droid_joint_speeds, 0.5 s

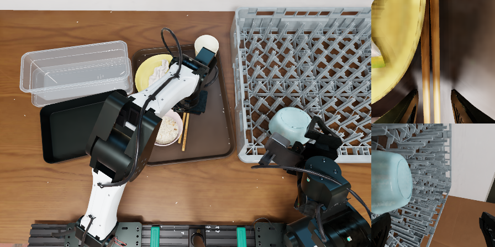R joints 24 26 22 -25 34 -71, 237 -251 196, 89 -23 -39, 37 -13 92, 91. L joints -32 129 97 -57 0 -23, 369 27 17, 2 0 -100, -15 -99 -1, 34. Camera 62 33 786, 32 0 -95, 0 -100 0

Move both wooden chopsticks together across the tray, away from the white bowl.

[0.00, 0.00, 0.00, 0.00, 0.00, 0.00, 0.00, 0.00, 0.00, 0.00, 0.00, 0.01, 0.00, 0.99]
